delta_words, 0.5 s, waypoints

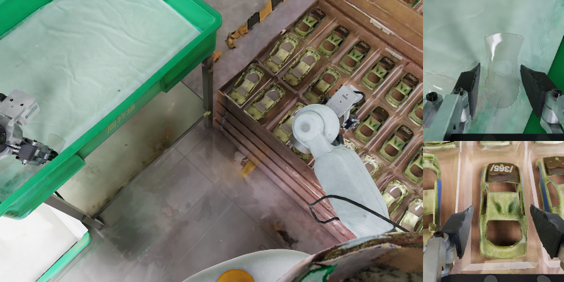R 374 968 464, 51 71 49, 69 0 -73, 59. L -313 686 239, 13 97 19, 90 -3 -43, 41. Camera 1213, 0 94 35, 100 0 0

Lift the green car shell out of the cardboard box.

R down 9 near 1 tipaway 0 open 1 L right 0 tipaway 0 close 1
